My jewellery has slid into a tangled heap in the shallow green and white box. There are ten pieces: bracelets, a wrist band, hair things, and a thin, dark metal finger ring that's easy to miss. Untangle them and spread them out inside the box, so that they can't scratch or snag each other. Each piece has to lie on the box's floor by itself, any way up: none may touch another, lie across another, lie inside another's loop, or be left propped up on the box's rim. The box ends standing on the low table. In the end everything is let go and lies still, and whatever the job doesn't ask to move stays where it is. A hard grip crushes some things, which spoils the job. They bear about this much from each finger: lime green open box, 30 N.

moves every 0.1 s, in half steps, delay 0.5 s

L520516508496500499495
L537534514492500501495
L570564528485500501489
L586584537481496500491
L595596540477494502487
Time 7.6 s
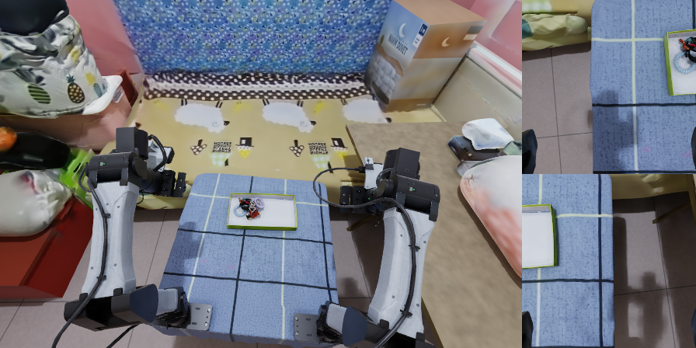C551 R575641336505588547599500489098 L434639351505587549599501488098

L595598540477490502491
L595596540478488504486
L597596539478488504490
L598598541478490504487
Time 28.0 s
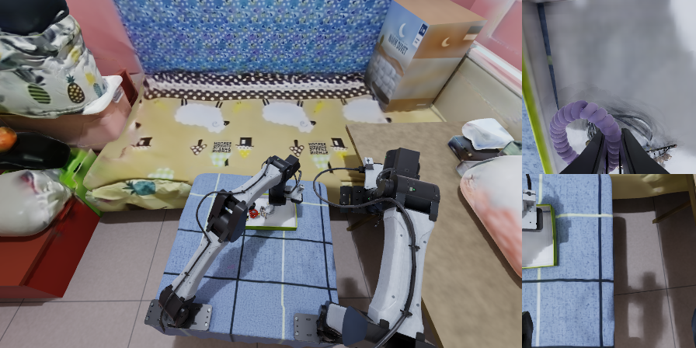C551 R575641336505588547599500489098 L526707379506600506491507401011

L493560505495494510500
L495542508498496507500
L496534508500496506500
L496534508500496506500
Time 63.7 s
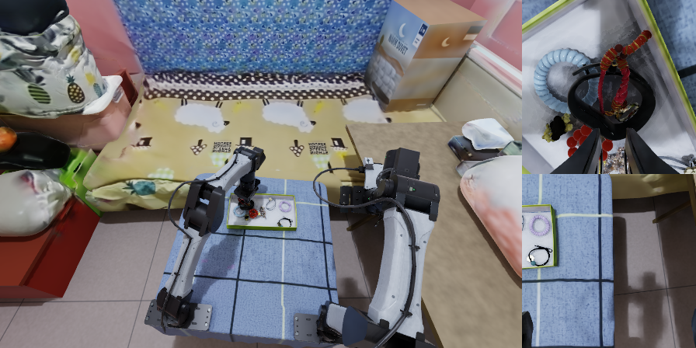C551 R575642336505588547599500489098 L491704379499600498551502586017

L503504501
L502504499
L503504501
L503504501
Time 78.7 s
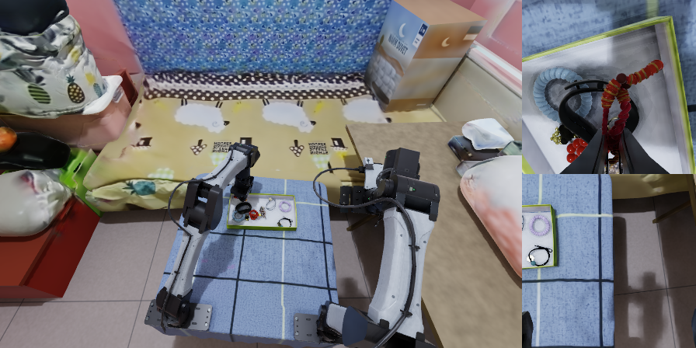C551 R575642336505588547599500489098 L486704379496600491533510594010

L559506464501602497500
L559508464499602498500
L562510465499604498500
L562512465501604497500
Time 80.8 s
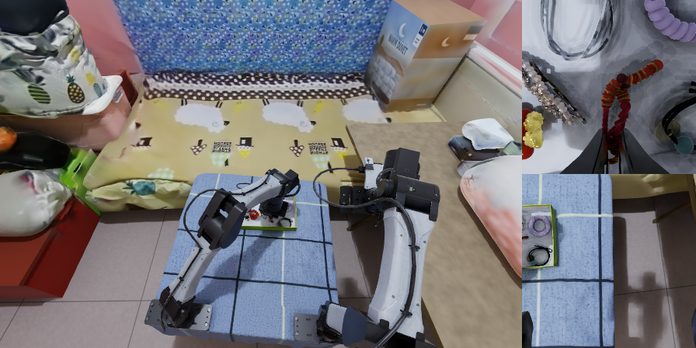C551 R575642336505588547599500489098 L516712364498600502594503466010

hold
hold
hold
hold
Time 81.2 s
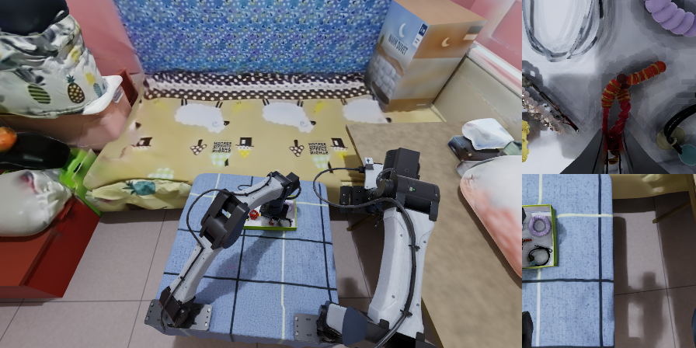C551 R575642336505588547599500489098 L516715363496600500593504465010

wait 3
L502502499500500500514
L502502499500500500514
L502500499500500500509
L503496501
L503494501
L504494501
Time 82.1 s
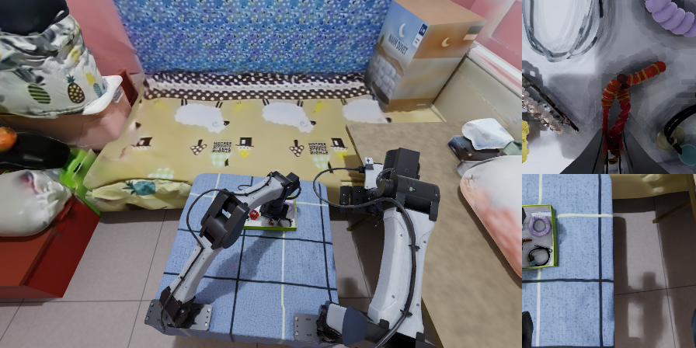C551 R575642336505588547599500489098 L516715363496600500593504465013

L503472501
L503448501
L500426506
L501414515505502492500
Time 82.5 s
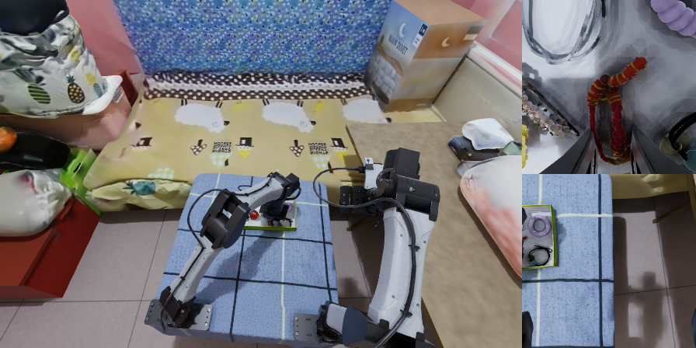C551 R575642336505588547599500489098 L515716363495600500593505465024

L473426527503532484500
L445436537500564477500
L416438543494588472500
L399436549492598471500
L400442547490608472500
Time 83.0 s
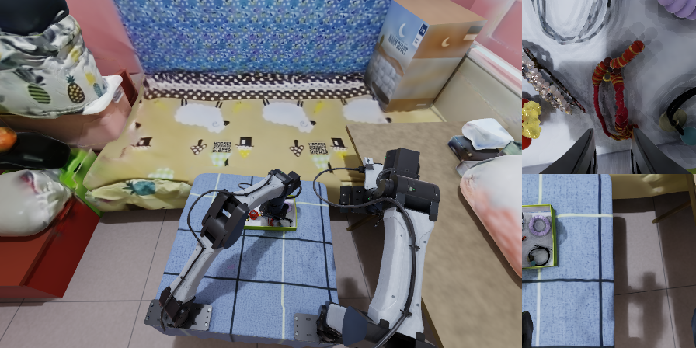C551 R575642336505588547599500489098 L515711362492600498593506464024

L405448537486614473500
L426450537490604472500
L445460543495592474500
L467484527496562482500
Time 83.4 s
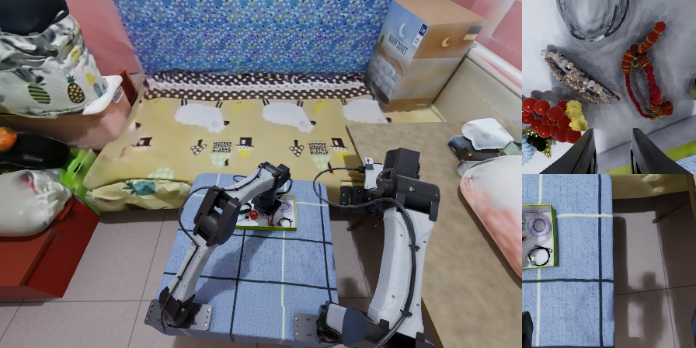C551 R575642336505588547599500489098 L507708367498600492580497440024

L486492514498538488500
L495488510501518491500
L497482510504508492500
L497482510504502492500
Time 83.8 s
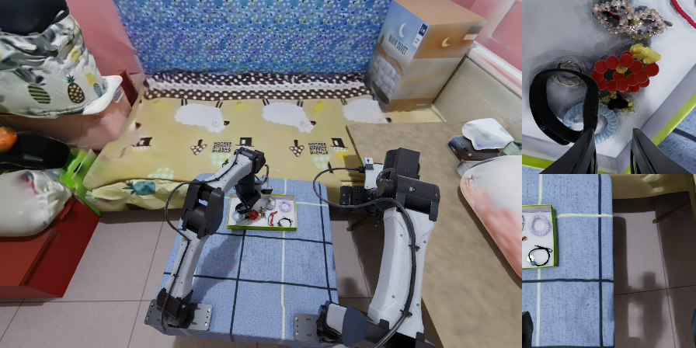C551 R575642336505588547599500489098 L492702372502598481542482411024

L496484508504500492500
L496484508504498494500
L496486508
L498486507
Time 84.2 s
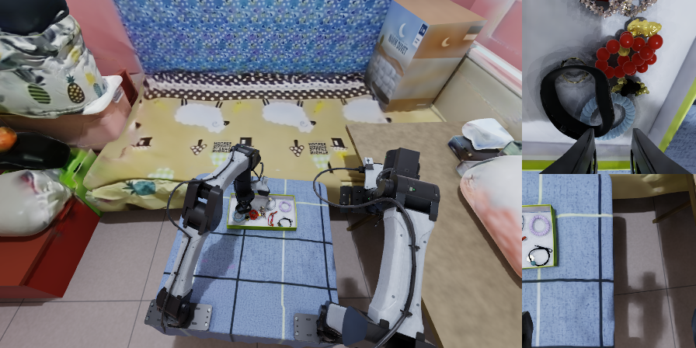C551 R575642336505588547599500489098 L490703374501597477522477405024

L501486504
L501486504
L501486502
L501486502
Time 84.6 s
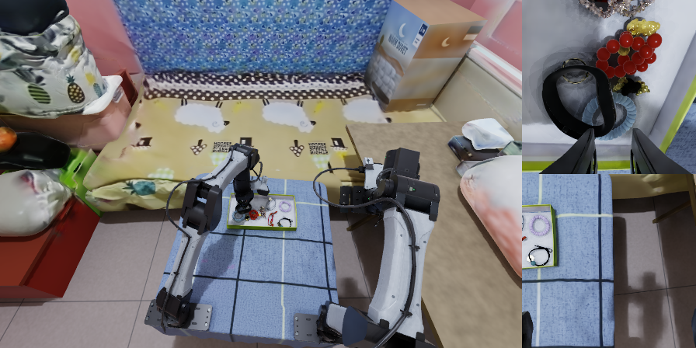C551 R575642336505588547599500489098 L489703374503597476521476405024

L500488500
L500492500
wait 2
L497504499
L499504498
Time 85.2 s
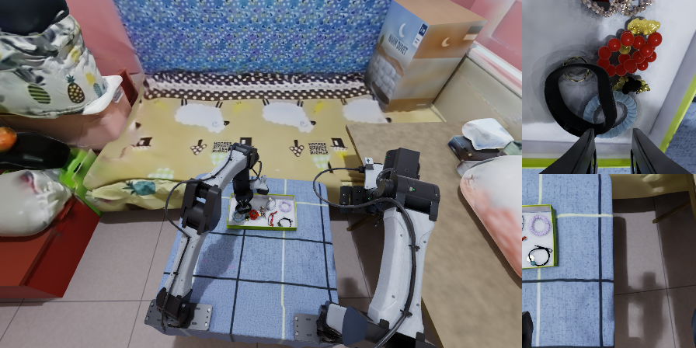C551 R575642336505588547599500489098 L489702374504597477521477405024

L499504498
L497504499
L497504499
L499504498
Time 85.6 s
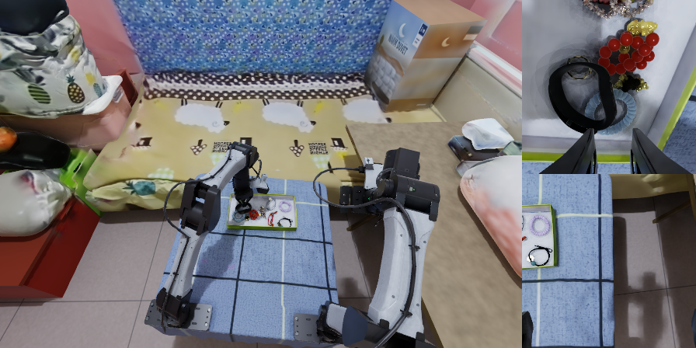C551 R575642336505588547599500489098 L489700375504598478521478405024

L499504498
L499504498
L494528496496490499500
L488554491491478499500
L488560483489478500500
L491550482491480499500
L502540482496488499500
L508532482497494499500
L508514487
L509500490
L509500490
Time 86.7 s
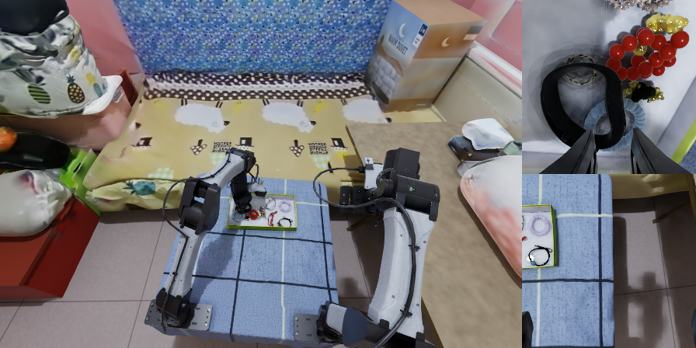C551 R575642336505588547599500489098 L487709374506597476528476407024

L507500491
L507500491
L507500491
L505500492
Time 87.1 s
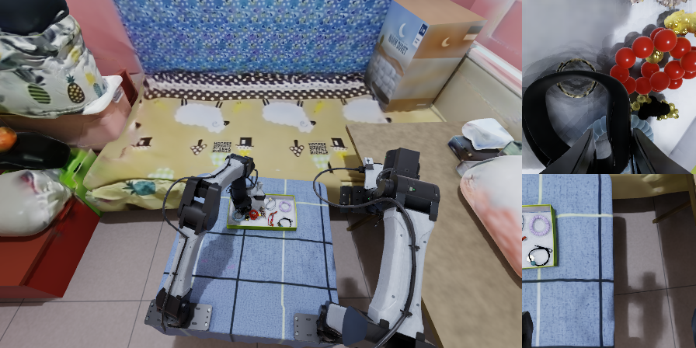C551 R575642336505588547599500489098 L487714373507597476532475409024

L504500494
L503500497
L504500499
hold
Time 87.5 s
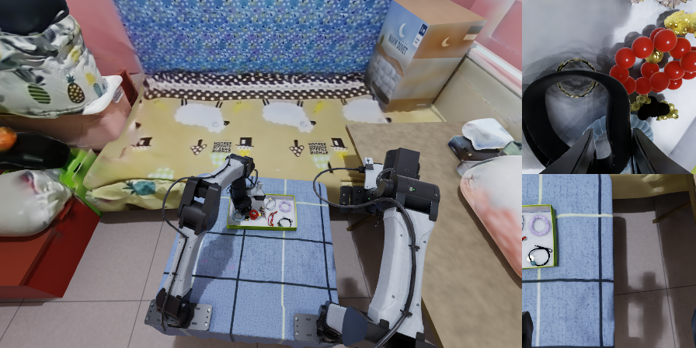C551 R575642336505588547599500489098 L487714373507597476532475409024

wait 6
L500500500500500500495
L500500500500500500495
L500500500500500500491
L498500501500500500491
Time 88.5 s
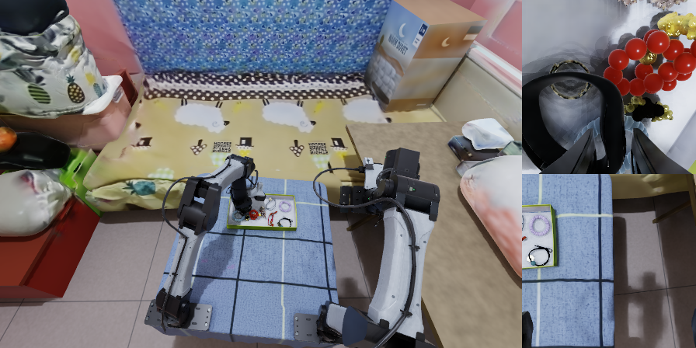C551 R575642336505588547599500489098 L487714372508597475532474409024

L499500503500500500493
L499500503500500500495
L499500503500500500495
L499500503500500500495
L496490506500500500506
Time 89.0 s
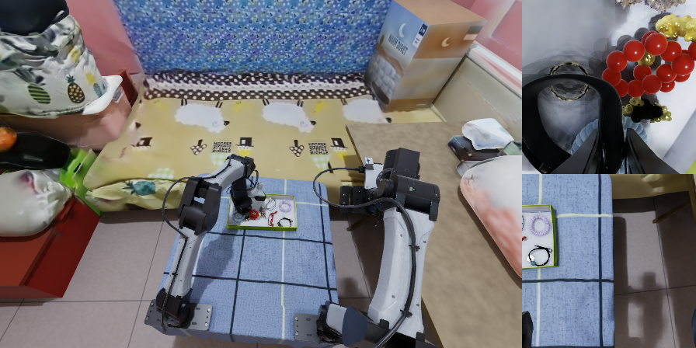C551 R575642336505588547599500489098 L488714372508597475532474409015

L495478508
L489470517
L489468527
L489480523
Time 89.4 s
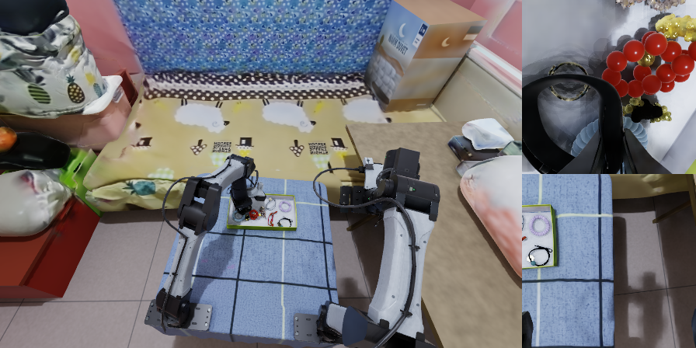C551 R575642336505588547599500489098 L488714372508597475532474409012

L487496517
L486508507
L488510507
L488510509
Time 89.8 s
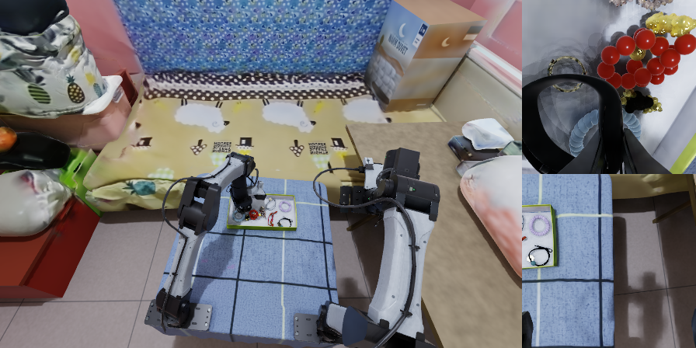C551 R575642336505588547599500489098 L488710372508596475532474409012

L488510507
L489512506
L492514503
L496512499
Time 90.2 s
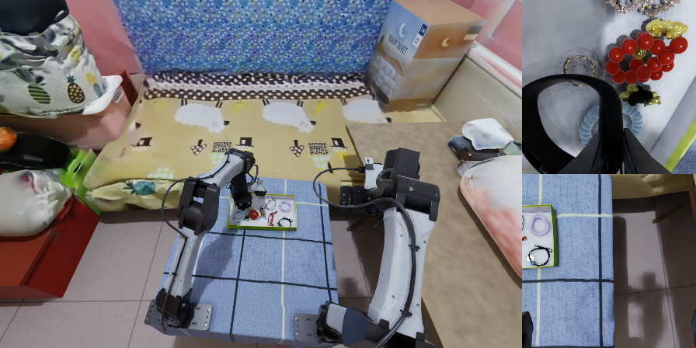C551 R575642336505588547599500489098 L488708374508597476531475408012

L498506501
hold
hold
hold
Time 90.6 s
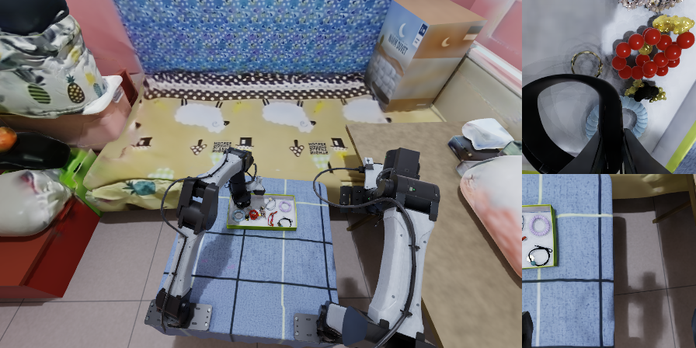C551 R575642336505588547599500489098 L487708375509597476532475409012

hold
L489510510515518505500
L478518521526534508500
L470524517531546510500
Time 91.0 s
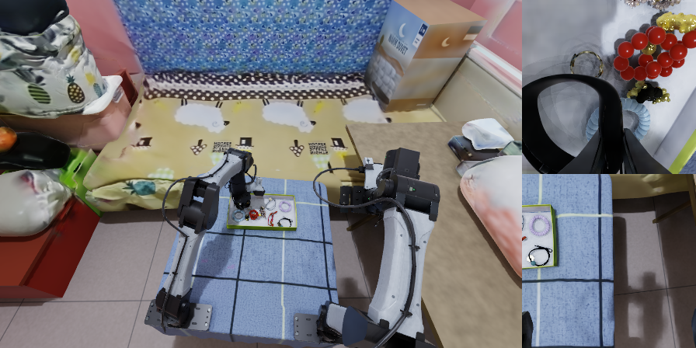C551 R575642336505588547599500489098 L487709375508597475531474409012

L470508511533550509500
L477500508526538508500
L482512496513524508500
L490504491506512504500
L491502488502506506500
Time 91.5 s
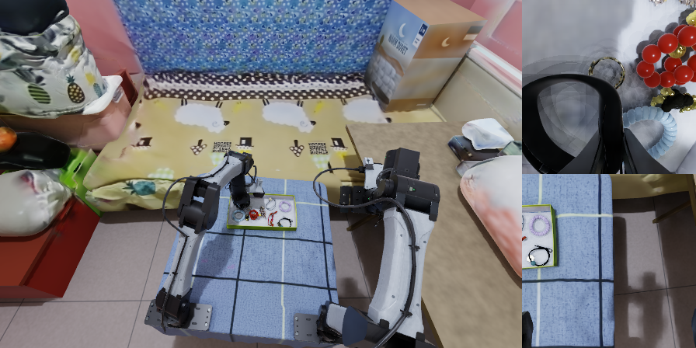C551 R575642336505588547599500489098 L485714377505598481524481405012

L491502488500504506500
L491502488500502506500
L491502488
L491502488
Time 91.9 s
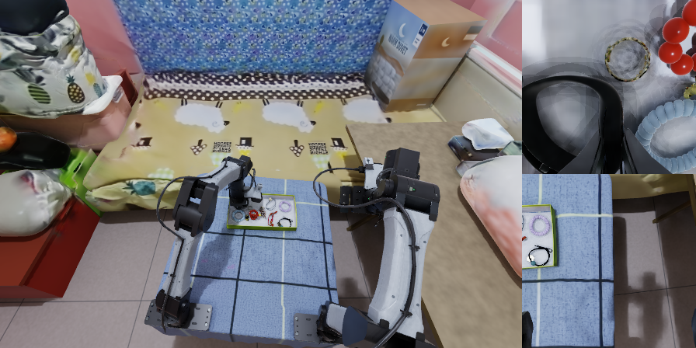C551 R575642336505588547599500489098 L484716380502600493507493401012

L491502488
L492502490
L492502490
L493502492499500504514
L494502494499500503508
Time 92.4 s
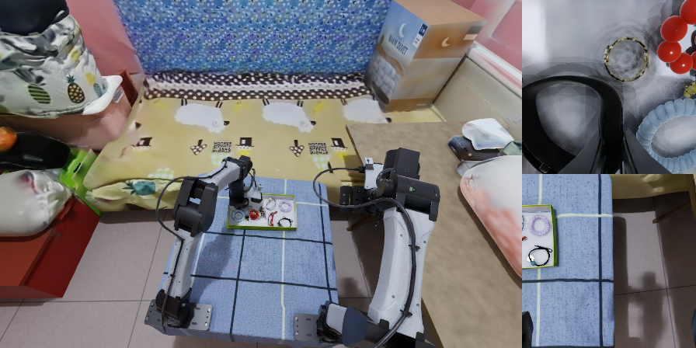C551 R575642336505588547599500489098 L484716380503600494506493400012

hold
hold
hold
L504498501
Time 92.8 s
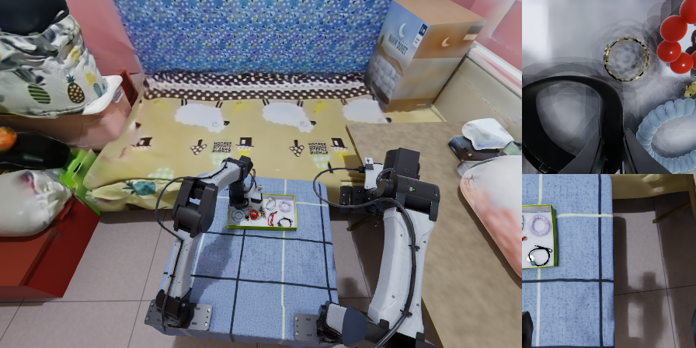C551 R575642336505588547599500489098 L483716380501600495505495400014

L504498501
L502472499
L502444499
L508426504504494499500
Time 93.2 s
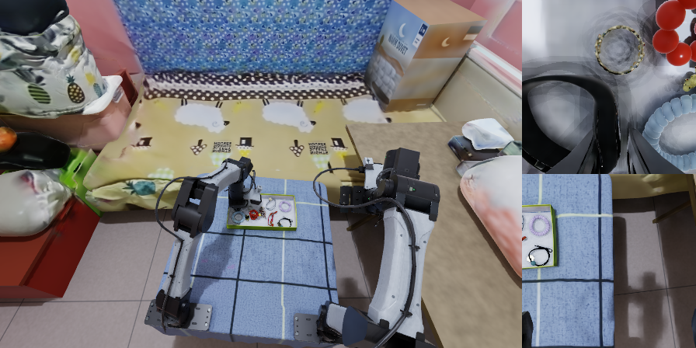C551 R575642336505588547599500489098 L482717379499600494505494400020

L520412525513488495500
L532422531521454494500
L540438528525418497500
L548458521525392499500
L556466518524380502500
L557470518523374504500
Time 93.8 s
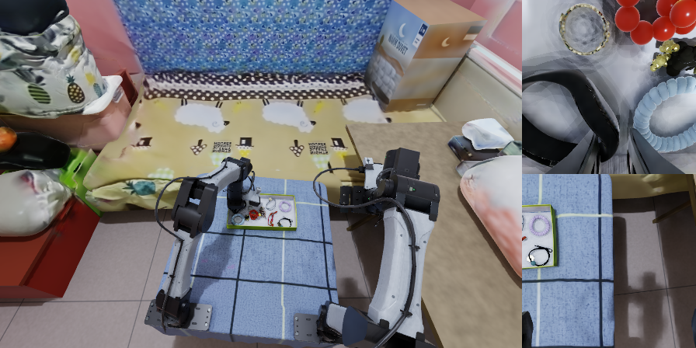C551 R575642336505588547599500489098 L480714375496599488506488401020

L556470520523368504500
L554480521522366507495
L550498516514364510495
L549512512509364512500
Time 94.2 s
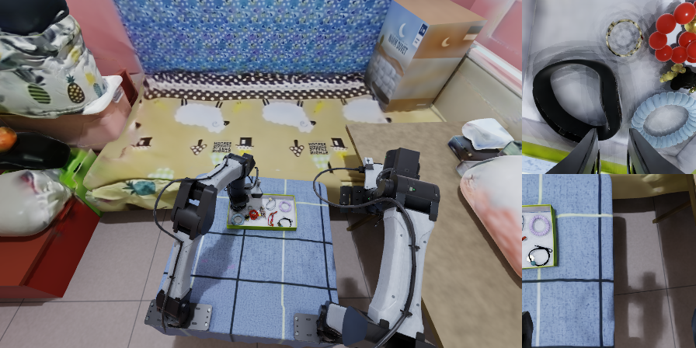C551 R575642336505588547599500489098 L483709377496600493540495409020

L550516514509366514500
L538512516512402509500
L527508516512438504500
L515504512509468501500
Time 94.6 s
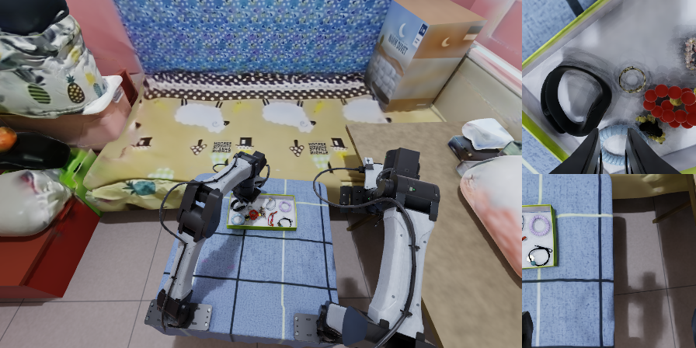C551 R575642336505588547599500489098 L489704377493600500585506448017

L513504512506482500500
L514506510504492501500
L514506510504494501500
L510506505
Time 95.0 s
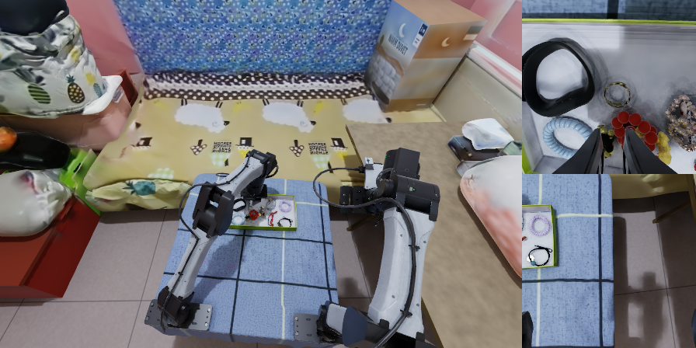C551 R575642336505588547599500489098 L494706377486599496599514501015

L507506502
L504502501
hold
hold
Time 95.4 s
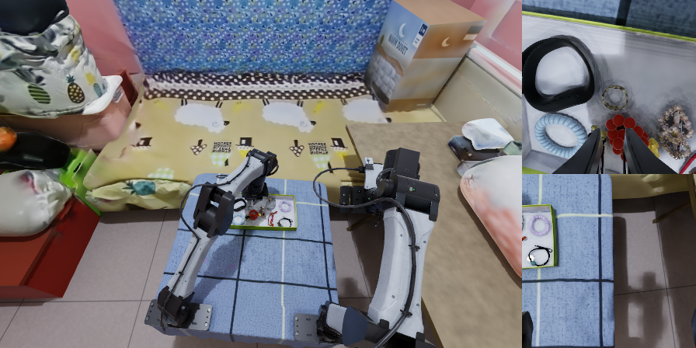C551 R575642336505588547599500489098 L494705378486599497598514512015

hold
L500520500501502485500
L501540497504502471500
L494542483497502474500
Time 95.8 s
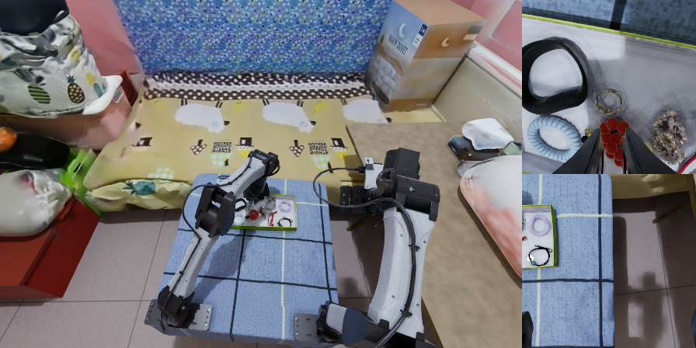C551 R575642336505588547599500489098 L495706378485599497598515513015

L489512481495502481500
L490502491497500486500
L490514491497500491500
L488514491497500492500
L488512490495500493500
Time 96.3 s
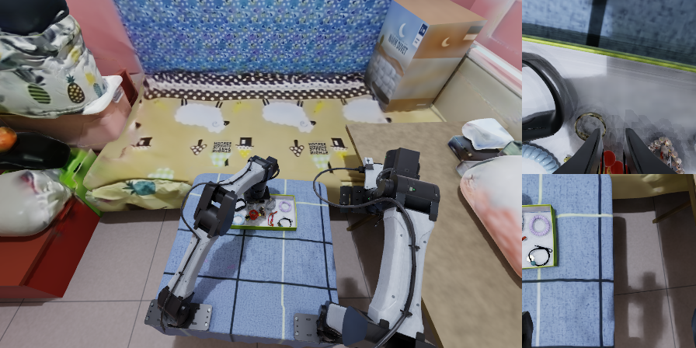C551 R575642336505588547599500489098 L497714379491600500599509513015

L487512488494500496500
L487512488492500496500
L487512488492500496500
L487512488492500496500
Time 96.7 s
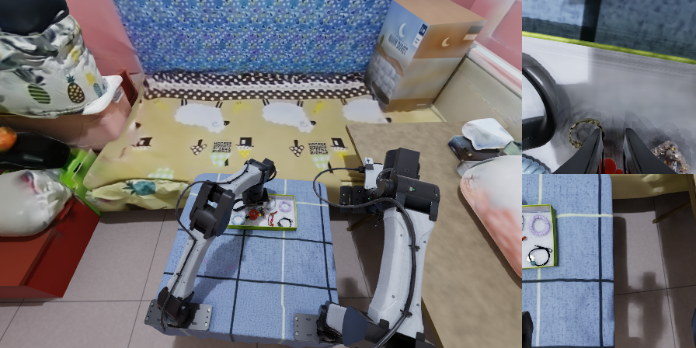C551 R575642336505588547599500489098 L497716378496600501599504512015

L487512488492500496500
L487512488492500496500
L490500489492500496500
L490490489492500496500
L491490493494500496500
L492490495496500495500
L494492500498500494500
L494492500498500494500
L494492500498500494500
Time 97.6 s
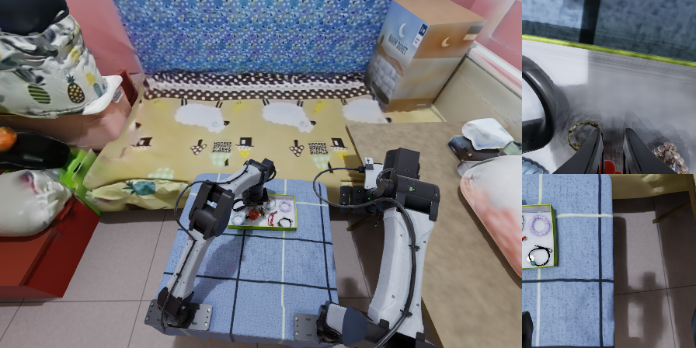C551 R575642336505588547599500489098 L497716378497600502599503512015

L494492500498500494500
L494492500
L496492499
L497492499
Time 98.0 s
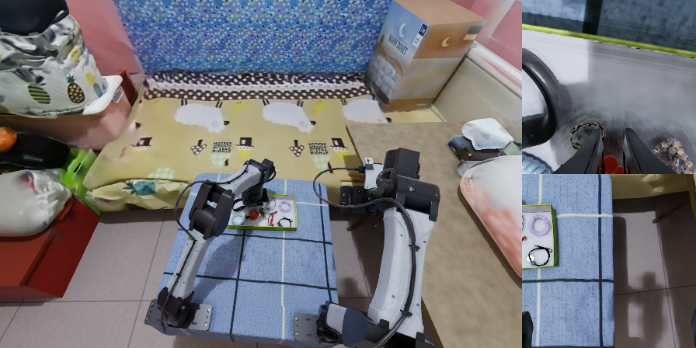C551 R575642336505588547599500489098 L497716378496600501599504512015

L499492498
L499492498
L499492498
L497492499
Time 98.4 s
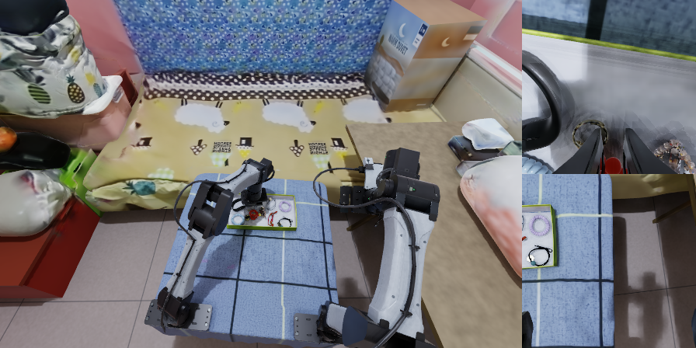C551 R575642336505588547599500489098 L496716378498600500599502513015

L498492501
L500492500
L500494500
hold
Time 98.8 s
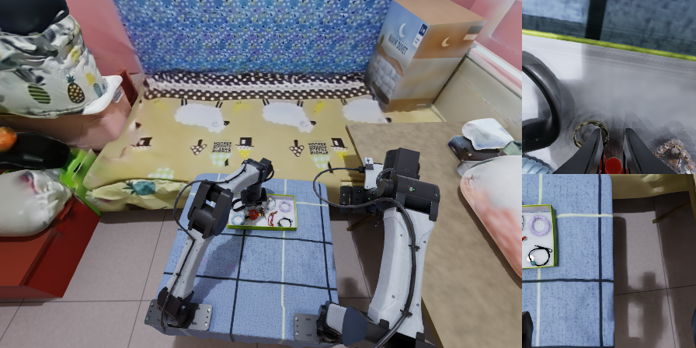C551 R575642336505588547599500489098 L496716378499600499599502512015

hold
hold
hold
L497502499500476500500
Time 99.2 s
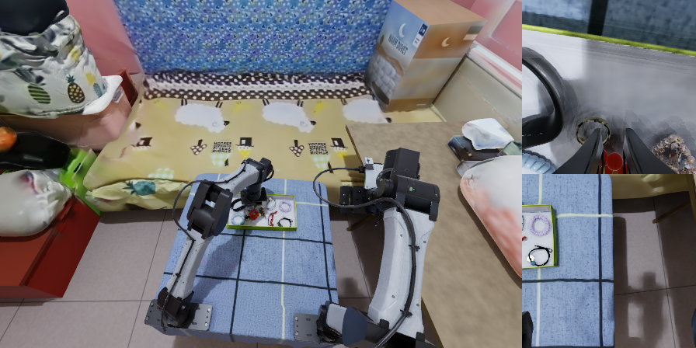C551 R575642336505588547599500489098 L496715378499600499599501512015

L494504500500450500500
L492504501500428500500
L491502503502418499500
L492502503502438499500
L496502501500460500500
L501506504501478497500
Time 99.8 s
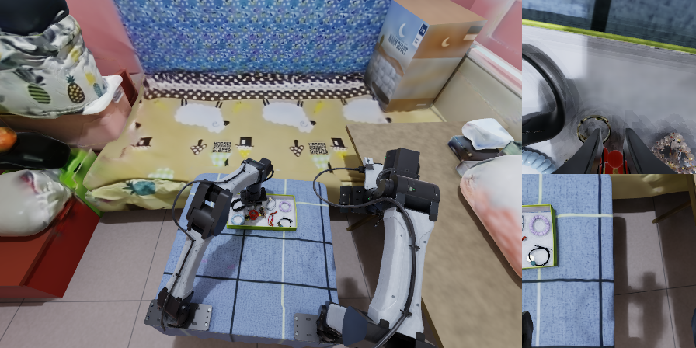C551 R575642336505588547599500489098 L496715377499600499599502516015

L503510503501488497500
L501514504500492500500
L501518502
L501518504
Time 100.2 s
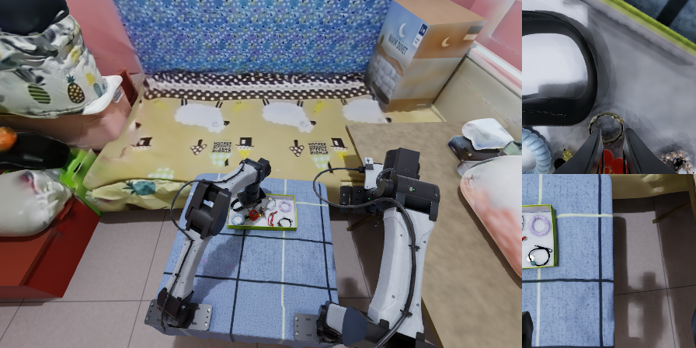C551 R575642336505588547599500489098 L494715376498600499589503546015

L503518501
L503518501
L503518501
L503518501
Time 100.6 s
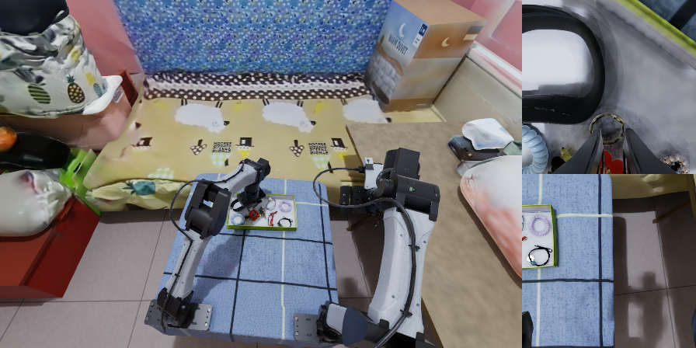C551 R575642336505588547599500489098 L494715376498600499586502551015

L503518501
L503518501
L500516500
L499516498
L498516494
L497514492
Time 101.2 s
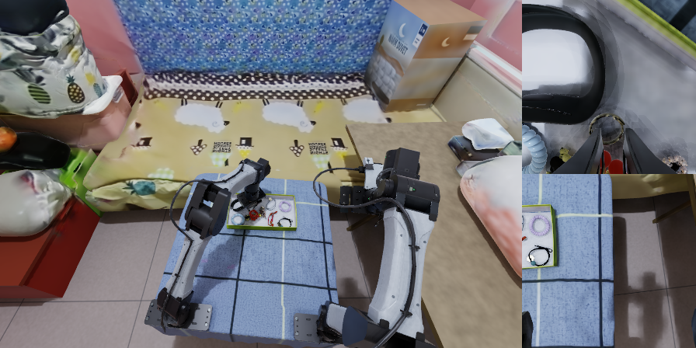C551 R575642336505588547599500489098 L494715376498600499585502552015

L496514495
L498514494
L498512494
L499512496
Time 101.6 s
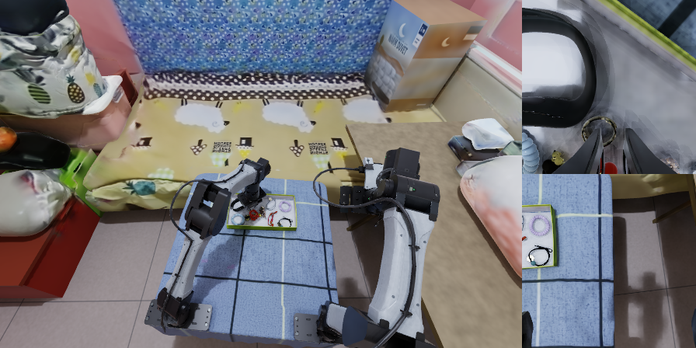C551 R575642336505588547599500489098 L495715377499600501585500553015

L498510501
L498510507
L502510512
L505506515
L507502521
L511502524
L512504528
L514504533505502496500
L513504531507502495500
